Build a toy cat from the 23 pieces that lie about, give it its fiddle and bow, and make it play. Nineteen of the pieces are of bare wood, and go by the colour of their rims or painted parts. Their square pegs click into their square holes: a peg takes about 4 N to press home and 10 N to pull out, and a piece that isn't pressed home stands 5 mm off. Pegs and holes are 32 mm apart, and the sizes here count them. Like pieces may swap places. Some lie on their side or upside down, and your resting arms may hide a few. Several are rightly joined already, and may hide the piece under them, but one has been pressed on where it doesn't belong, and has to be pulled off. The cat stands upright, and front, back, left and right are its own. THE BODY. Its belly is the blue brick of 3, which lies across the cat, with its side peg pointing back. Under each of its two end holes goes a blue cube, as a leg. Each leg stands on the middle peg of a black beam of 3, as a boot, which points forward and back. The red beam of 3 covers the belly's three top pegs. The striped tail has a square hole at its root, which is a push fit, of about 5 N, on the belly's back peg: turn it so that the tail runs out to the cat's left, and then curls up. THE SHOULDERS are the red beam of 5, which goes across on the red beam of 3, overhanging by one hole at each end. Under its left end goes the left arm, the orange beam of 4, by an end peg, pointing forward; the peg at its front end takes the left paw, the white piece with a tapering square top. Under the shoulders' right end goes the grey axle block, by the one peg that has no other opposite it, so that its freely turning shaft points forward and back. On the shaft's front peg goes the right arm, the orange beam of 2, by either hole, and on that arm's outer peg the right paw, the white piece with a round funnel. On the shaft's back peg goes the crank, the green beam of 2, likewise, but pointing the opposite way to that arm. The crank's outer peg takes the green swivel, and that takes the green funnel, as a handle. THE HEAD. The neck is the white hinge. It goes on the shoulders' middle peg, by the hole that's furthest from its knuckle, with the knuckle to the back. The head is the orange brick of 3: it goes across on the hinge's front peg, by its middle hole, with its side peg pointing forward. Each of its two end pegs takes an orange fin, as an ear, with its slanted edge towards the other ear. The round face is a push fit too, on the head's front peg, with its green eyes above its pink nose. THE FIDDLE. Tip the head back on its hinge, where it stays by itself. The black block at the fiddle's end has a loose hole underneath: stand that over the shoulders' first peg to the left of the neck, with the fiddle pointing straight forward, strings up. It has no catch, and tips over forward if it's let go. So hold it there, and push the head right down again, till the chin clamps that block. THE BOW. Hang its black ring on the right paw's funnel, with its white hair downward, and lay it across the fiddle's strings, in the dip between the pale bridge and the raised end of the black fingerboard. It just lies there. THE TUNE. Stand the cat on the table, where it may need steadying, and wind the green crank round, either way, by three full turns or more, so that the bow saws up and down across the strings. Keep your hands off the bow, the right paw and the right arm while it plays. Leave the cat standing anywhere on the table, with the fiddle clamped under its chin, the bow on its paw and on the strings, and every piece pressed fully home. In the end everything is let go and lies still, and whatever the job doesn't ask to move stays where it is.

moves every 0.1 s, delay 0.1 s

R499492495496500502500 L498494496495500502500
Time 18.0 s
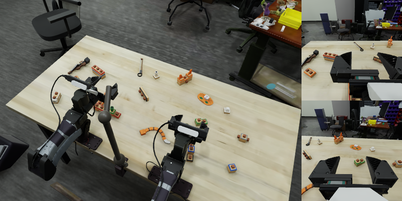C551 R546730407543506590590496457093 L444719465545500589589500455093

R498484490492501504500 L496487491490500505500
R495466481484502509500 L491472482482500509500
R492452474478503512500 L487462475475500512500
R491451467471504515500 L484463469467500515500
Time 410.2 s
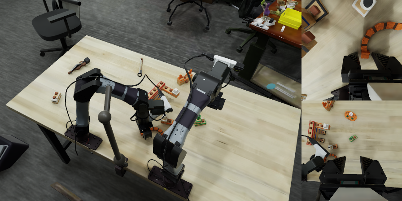C551 R554692403522587544591498458051 L493766411500600501538501408051

hold
hold
L500500500500500500460
L500500500500500500460
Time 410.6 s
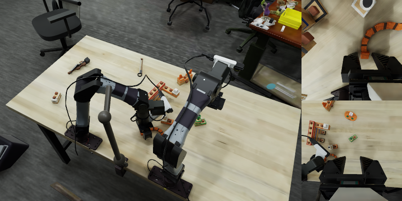C551 R554692403522587544591498458051 L493766411500600501538501408032

L500500500500500500469
L500500500500500500476
L500500500500500500476
L500500500500500500476
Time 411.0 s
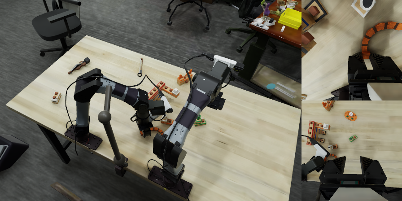C551 R554692403523587544591498458051 L493766411500600501538501408026

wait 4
L500490500
L500480500
L489468504500503500490
L478458509500505499490
L455462519500505498490
L437472528500505498490
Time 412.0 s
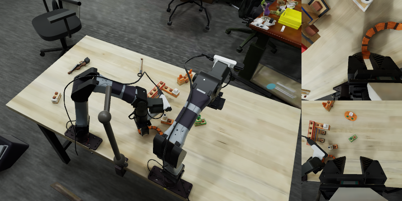C551 R554692403523587544591498458051 L488758413501600501536501407026

L424486539500499501490
L426493544500496502490
L436494551500491500490
L441494555500488499490
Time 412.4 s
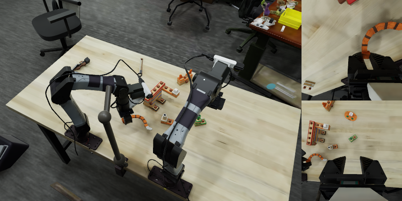C551 R554692403523587544591498458051 L464756429499600501547501412025

L446493559500487499490
L450494560500487499490
L458494563500491498490
L466493569500493498490
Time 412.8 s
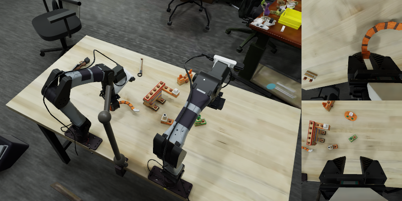C551 R554692403523587544591498458051 L446756448498600500566502425025

L482491575502499497490
L492491577503502497490
L502492570503505497490
L506494562503506497490
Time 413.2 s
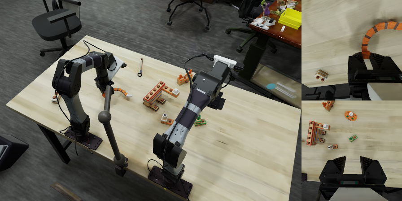C551 R554692403523587544591498458051 L438755474497600499573501431025

L505500544503506497490
L503505530502505498490
L502508516501504498490
L503509512501503498490
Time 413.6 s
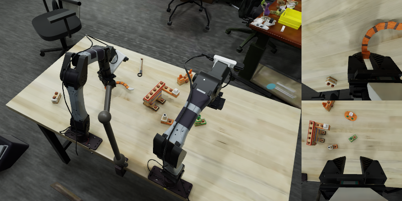C551 R554692403523587544591498458051 L439758483498600500571501429025

L503507510502502497490
L503506509503501497490
L502505506502501497490
L501503503
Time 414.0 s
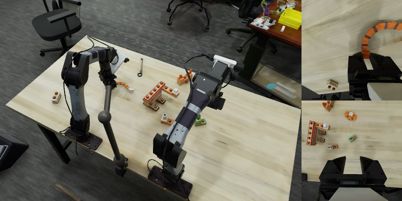C551 R554692403523587544591498458051 L440760485498600501570502429025

L501501503
L501500502
hold
hold
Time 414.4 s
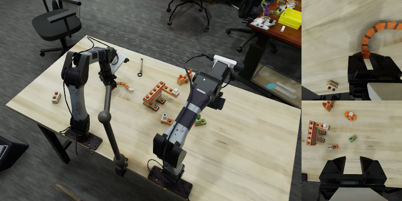C551 R554692403523587544591498458051 L440761486498600502570502429025

hold
L500505501
L500509501
L500512500498501498490
L501512501498501498490
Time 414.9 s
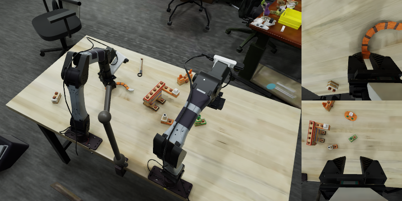C551 R554692403523587544591498458051 L439762486498600501570502428025

L502510502
L503508501
L503507500
L503506500
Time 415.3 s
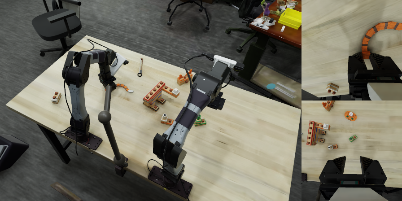C551 R554692403523587544591498458051 L438765486498600500570501428025

L503504500
L503503500
L502503500
L502503500
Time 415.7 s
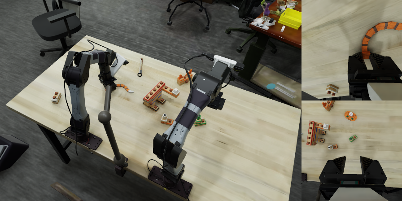C551 R554692403523587544591498458051 L439766486499600501569501428025

L502503499
L502503499
L501502499
L501502499
L501502499
L501502499
L501502499
L501502499
L501502499
L501502499
L501502499
L501502499
L501502499
L501502499
R495506506501496501500 L501502499499500499521
R490512513503492503500 L501502499499500500521
R481522525506484505500 L501494499499500500519
R472526536510477507500 L502485496
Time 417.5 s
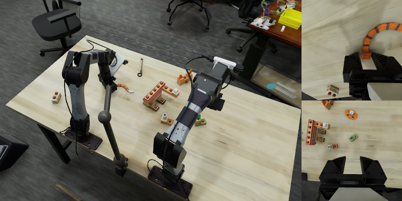C551 R554697404519588543592500460051 L438766488500600502570501428045

R462531546516469507500 L501470496
R457533553521465508500 L502455498
R452534555525462507486 L502447502
R450531558530461507486 L501445500
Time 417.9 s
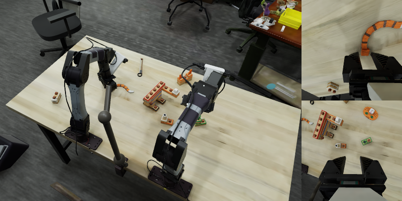C551 R544713413497586551598513484048 L438761487500600498570499428046

R449528558533461504475 L500449496
R449526558536461502482 L500452494
R453523558535464499478 L500461495
R457522556534467497486 L500470496503501499500
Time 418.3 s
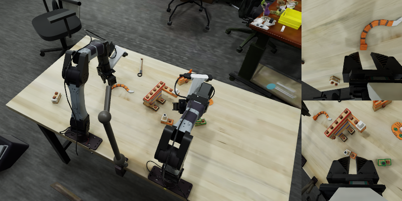C551 R529733427468571563594519527013 L439751487500600497570498428046

R464515551531473495487 L500476497504501499500
R468509546529477494495 L501478499505501499500
R475501538524483493500 L501478501505500499500
R478498532520486494500 L501478501505500499500
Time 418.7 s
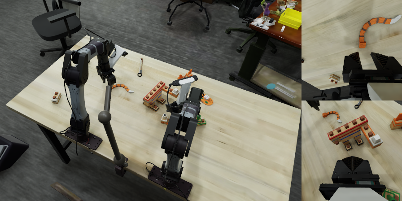C551 R521743438457560567587509548000 L439751486499600495570497428046

R483496524515490496500 L501478501505500499500
R486498519511493498500 L502478502506500499500
R488500513507495499500 L502478502506500499500
R489501510504496500500 L501480503506500499500
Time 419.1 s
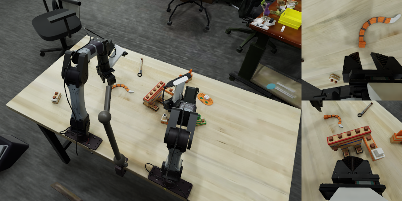C551 R517745446454554571583498556000 L438749486500600496570497428046

R491500506503497500500 L501484503505500499500
R494500504 L501486503504500499500
R496499503 L501486503504500500500
R496500501 L501486503504500500500
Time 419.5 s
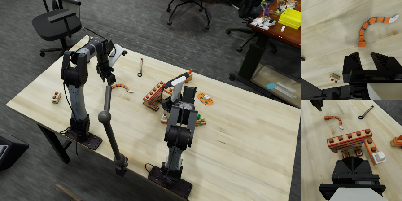C551 R516745447453552571582496557000 L438749486500600497570498428046

R496501500 L501486503504500500500
R495501500 L501486503504500499500
R495501500 L501486503504500499500
R496501500 L501487503504500500500
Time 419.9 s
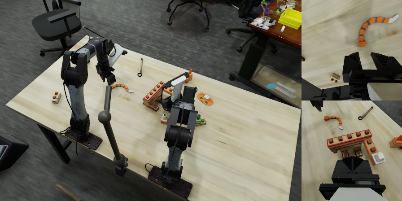C551 R516745447453552571582495557000 L439748486500600497570498428046

R496501500 L501489502503500500500
R496501500 L501490502503500500500
R496501500 L501491502503500500500
R496501500 L501491501503500500500
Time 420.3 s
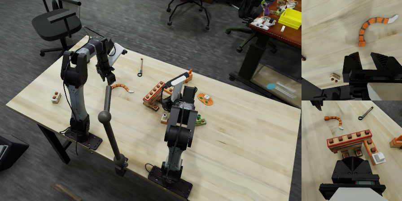C551 R515745447453552571582495557000 L439747486500600497570498428046

R496501500 L500491502503500500500
R497501500 L500491502503500500500
L500491502503500500500
L500491502
L500491502503500500500
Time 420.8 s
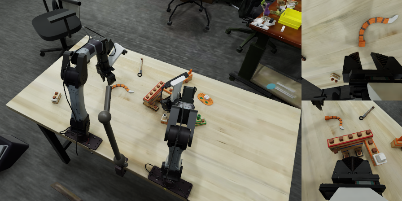C551 R515745448453552571582496558000 L439747486500600498570498428046

L500492501
L500494501
L500497501
hold
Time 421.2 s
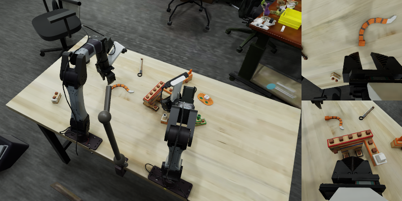C551 R515745448453552571582496558000 L439745487501600500569499428046

hold
hold
hold
R496502503
R493505507
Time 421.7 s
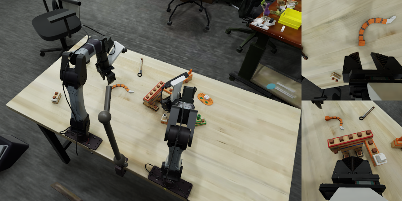C551 R515745448452552571581496558000 L439745487501600500569499428046

R491507511
R492507513500500500500
R495505514
R498502516502502498500
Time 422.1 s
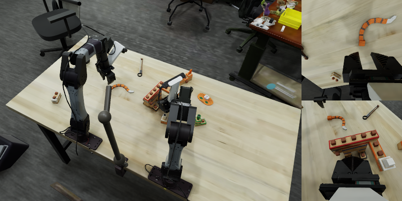C551 R510750449449553568580500560000 L439745487500600500569500428046

R500498518503502497500
R501497519504503497500
R502496518504503497500
R503496517503503497500
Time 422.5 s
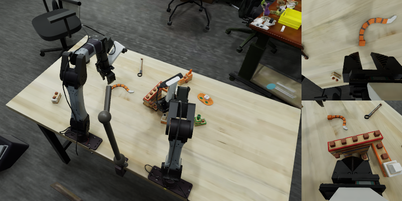C551 R508752451448553567579500561000 L439745487500600500569500428046

R503496516503503497500
R504495516503503497500
R504495514503503497500
R505495514503503497500
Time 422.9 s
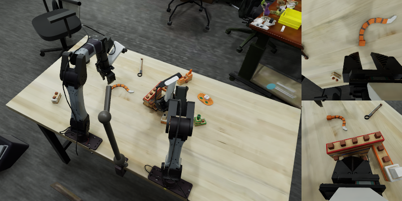C551 R507753453448553567579500561000 L439745487500600500569500428046

R505494513503503498500
R505494512503502498500
R505493511503502497500
R505493511503502497500
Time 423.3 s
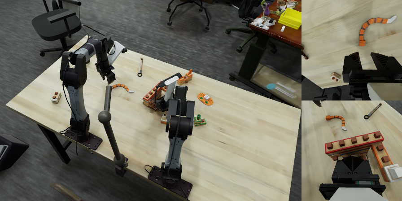C551 R507753453449553568580500560000 L439745487500600500569500428046

R505493510503502497500
R505493510503502497500
R505493510503502497500
R505493510503502497500
R505493510503502497500
R504493509503502498500
R503495506502501498500
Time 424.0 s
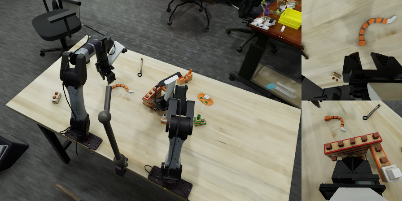C551 R507752455450553569580498559000 L439745487500600500569500428046

R502498503
R501498502
R501499501
hold
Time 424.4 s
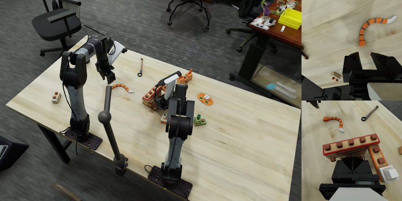C551 R508752456451553570581497559000 L439745487500600500569500428046

hold
L501501499502495501500
L501501499503490503500
L501501497507481505500
L500501495510473507500
L498500494515464508500
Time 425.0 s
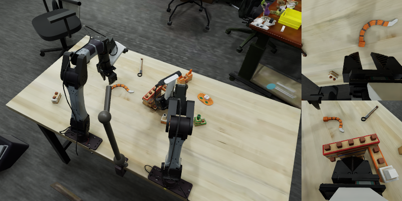C551 R508752456451553570581497559000 L440746486497600502575504434046

L498494497521458508500
L497492500525454507500
L495492501528453506500
L494494502530452504505
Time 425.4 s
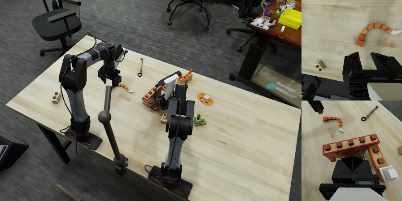C551 R508752456451553570581497559000 L442747484485598513592519465046

L492494502531452503505
L492492502534453501507
L492491502536453500500
L492490501537456498506
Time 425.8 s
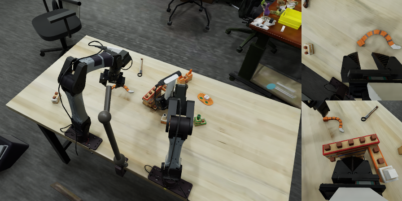C551 R508752456451553570581496559000 L442748482470591530595526515054

L492489501538458498500
L491489499536463497500
L491490498534468498500
L486498500528474499500
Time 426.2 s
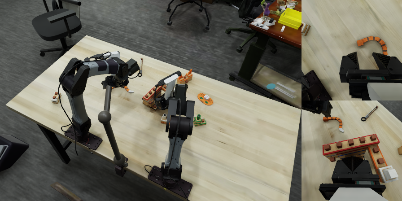C551 R508752456451553570581496559000 L444746480462582543586515548058

L483504503523479499500
L481510506516485500500
L482512508511490501500
L484509509508494502500
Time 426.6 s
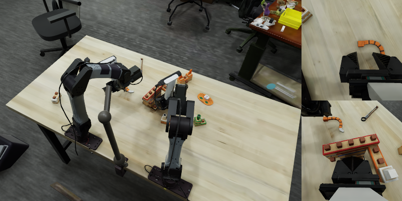C551 R508752456451553570581496559000 L442748480457575550576501564058

L484507508505496503500
L486504505504497504500
L487501503503498504500
L488500501502498505500
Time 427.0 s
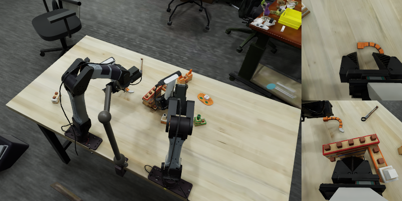C551 R508752456451553570581496559000 L442751482457574551574497567058

L487500500502499505500
L486500499502499506500
L486499499502499506500
L486499499502498506500
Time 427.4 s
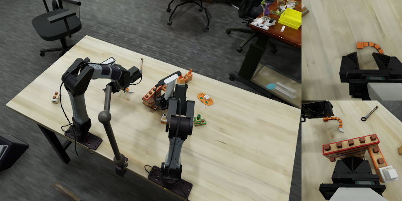C551 R508752456451553570581496559000 L442751482457574552574496567058

L486499499502498505500
L487499499502499505500
L487499499501499505500
L486499499501499506500
L487499499501499506500
L487499499501498505500
L487499499501498505500
L487498499501499506500
L487498499501499506500
L487498499501499505500
L487498499501499505500
L487498499501499505500
L487498499502498505500
L487498499502498505500
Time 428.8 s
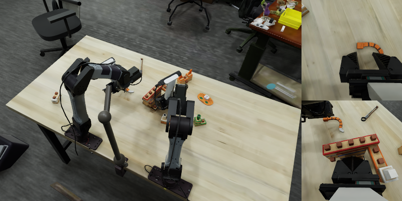C551 R508752456451553570581496559000 L441751482457574552574496567058

L488499499501499505500
L488499498501499505500
L489499498501499505500
L489499498501499504500
L489499498501499504500
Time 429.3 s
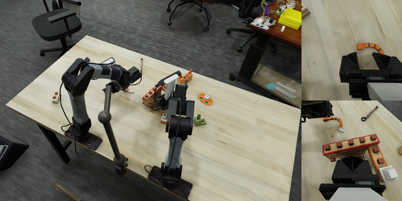C551 R508752456451553570581496559000 L441751482456573552574497567058

L490499498501499504500
L490499499501499504500
L490498499501499504500
L490498499501499504500
L491498499501499504500
L490498499501499504500
L490498499501499504500
L491498499501499504500
L491498499501499504500
L490498499501499504500
L491498499501499504500
L491498499501499504500
L488505503501499504500
L486511506502499504500
